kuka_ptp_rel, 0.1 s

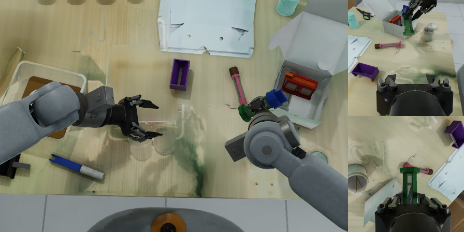R joints -30 37 -24 118 -61 -23 -78, 503 -238 141, 58 -15 -80, 72 56 42, 34. L joints -9 -34 67 -103 -54 21 30, 450 32 146, 13 -70 -70, -98 -18 0, 72. Camera 91 -19 1251, 32 1 -95, 3 -100 0

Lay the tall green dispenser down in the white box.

R: PTP_REL {A1 0.65, A2 0.14, A3 2.00, A4 -1.85, A5 3.63, A6 0.08, A7 -1.11}
R: GRIP(0.0)
